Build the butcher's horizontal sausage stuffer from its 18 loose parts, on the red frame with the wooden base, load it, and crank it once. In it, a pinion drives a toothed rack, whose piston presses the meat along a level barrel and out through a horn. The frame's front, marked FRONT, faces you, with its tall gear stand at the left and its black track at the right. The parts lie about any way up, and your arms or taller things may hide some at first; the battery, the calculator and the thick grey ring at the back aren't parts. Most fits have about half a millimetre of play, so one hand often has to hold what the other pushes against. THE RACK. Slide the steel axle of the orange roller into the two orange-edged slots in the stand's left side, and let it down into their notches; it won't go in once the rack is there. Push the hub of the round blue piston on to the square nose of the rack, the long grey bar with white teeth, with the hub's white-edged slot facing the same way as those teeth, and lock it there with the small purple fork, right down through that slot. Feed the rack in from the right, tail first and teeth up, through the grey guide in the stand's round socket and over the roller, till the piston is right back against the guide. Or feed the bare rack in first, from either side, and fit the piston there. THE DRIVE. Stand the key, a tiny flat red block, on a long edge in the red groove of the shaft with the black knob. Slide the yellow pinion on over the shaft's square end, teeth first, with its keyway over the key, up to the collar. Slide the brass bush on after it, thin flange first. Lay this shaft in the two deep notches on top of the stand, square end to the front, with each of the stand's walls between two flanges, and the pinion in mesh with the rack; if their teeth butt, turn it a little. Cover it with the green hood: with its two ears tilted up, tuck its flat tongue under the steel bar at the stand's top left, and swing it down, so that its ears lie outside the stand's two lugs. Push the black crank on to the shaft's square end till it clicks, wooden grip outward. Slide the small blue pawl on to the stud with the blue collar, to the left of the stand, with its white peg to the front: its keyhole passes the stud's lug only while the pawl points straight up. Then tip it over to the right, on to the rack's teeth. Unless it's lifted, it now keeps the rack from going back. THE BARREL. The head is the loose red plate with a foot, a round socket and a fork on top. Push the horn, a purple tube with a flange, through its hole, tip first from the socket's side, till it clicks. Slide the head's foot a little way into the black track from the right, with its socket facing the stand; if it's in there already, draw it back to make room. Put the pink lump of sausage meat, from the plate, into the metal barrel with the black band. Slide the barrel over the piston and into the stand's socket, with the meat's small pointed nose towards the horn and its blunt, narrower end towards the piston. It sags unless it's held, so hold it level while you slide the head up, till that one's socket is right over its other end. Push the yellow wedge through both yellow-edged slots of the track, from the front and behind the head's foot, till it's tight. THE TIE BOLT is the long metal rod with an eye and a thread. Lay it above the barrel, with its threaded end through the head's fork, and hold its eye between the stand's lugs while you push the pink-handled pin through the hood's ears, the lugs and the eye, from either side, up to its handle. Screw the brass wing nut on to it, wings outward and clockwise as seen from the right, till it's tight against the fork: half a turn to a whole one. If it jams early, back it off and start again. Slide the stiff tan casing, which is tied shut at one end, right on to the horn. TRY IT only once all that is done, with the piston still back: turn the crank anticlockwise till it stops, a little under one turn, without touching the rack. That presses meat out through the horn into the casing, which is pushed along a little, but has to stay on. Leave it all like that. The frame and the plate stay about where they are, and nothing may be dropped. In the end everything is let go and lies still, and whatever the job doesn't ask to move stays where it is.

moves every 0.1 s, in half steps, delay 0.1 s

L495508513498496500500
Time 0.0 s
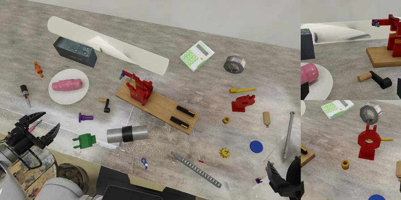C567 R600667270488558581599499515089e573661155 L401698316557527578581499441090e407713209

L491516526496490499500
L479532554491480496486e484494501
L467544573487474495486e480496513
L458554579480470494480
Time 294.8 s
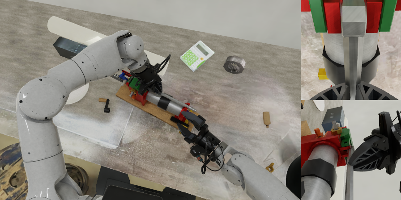C567 R529695315430510570507403521089e605642212 L509701344545586476549499587012e427624304

L500510500
L500504500
hold
hold
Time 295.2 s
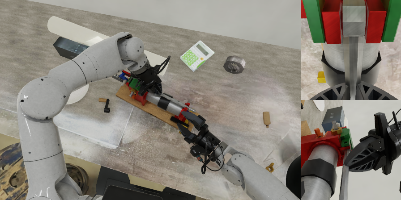C567 R529695315430510570507403521089e605642212 L509703344545586476549499587012e427625305

hold
L500502500
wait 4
L500500500500500500516
L500500500500500500516
L500500500500500500513
hold
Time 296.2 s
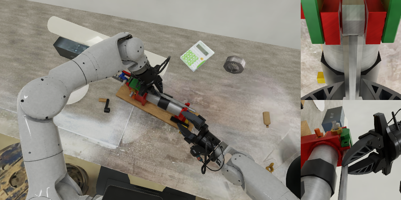C567 R529695315430510570507403521089e605642212 L509703344545586476549499587026e427625305

hold
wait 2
L491484504
L483470508
L478458511498490500500
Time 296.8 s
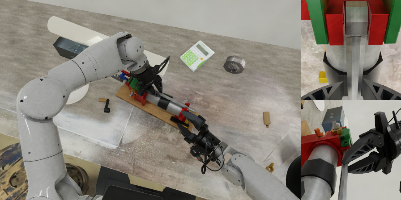C567 R529695315430510570507403521089e605642212 L508703343544586475549500587027e426625305

L477456507496480501500
L476468493491458504500
L478480484487440507500
L472486475485436505500
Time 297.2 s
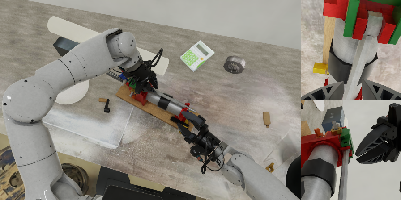C567 R529695315430510570507403521089e605642212 L503696344547586482526506596027e419620301

L468488476484434503500
L464492477484438501500
L464492477484442500500
L465492479484446500500
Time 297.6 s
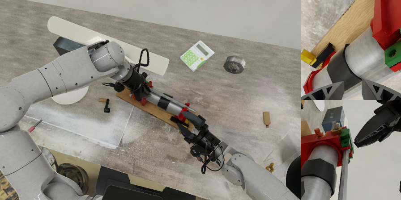C567 R529695315430510570507403521089e605642212 L497696340550586495478518596027e405618294

L465494481484450500500
L462498484485450497500
L458500485485450497500
L451500484483446498505
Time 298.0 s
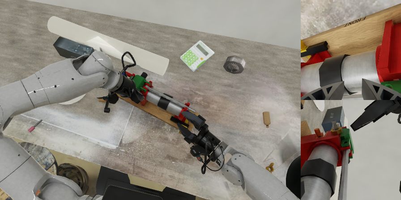C567 R529695315430510570507403521089e605642212 L489696337551586504444529577027e394619287

L448500485483444496505
L439504483480440494500
L433504484480436494500
L427506483480436492500
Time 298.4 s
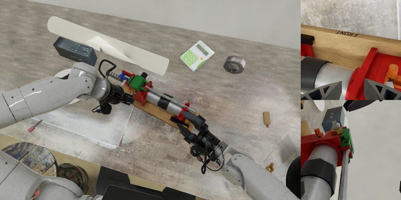C567 R529695315430510570507403521089e605642212 L477698334549586514418540541031e385619277

L425506484479438490500e427564436
L421508485479438488500e418602436
L422510482478436484500
L420510483480436482500
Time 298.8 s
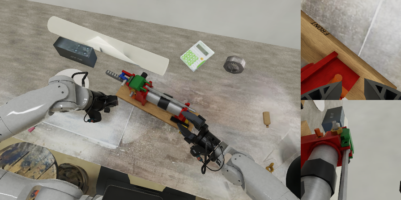C567 R529695315430510570507403521089e605642212 L459702331544587523412547491031e372635265

L423506486481438480500
L413510484479430472500e520748422
L394526476473424471500e524652396
L381540473471428478505
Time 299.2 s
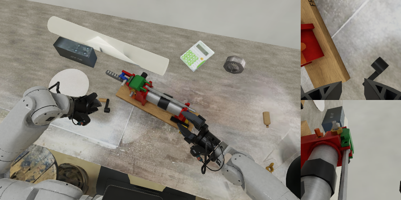C567 R529695315430510570507403521089e605642212 L442704329542585531431552449031e368677253

L384538476475434481505
L387534482479438480500e508514406
L383536480478440482500
L382536477476442483500
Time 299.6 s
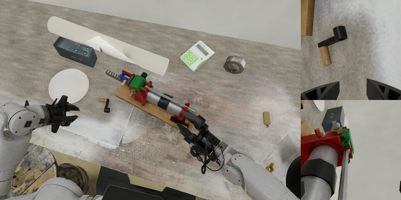C567 R529695315430510570507403521089e605642212 L418710324539585535471548417035e371687234

L385532478479442480500e502478432
L385530478480444482500e497464437
L380534475478446484500
L382532475480448482500
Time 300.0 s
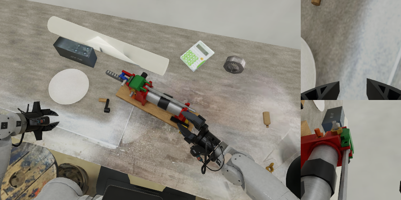C567 R529695315430510570507403521089e605642212 L398716321536585537508537407035e372685222

L386528474481450480500e493458467
L386526474481450480500e484440473
L380532467476452485500
L389526469478456484500
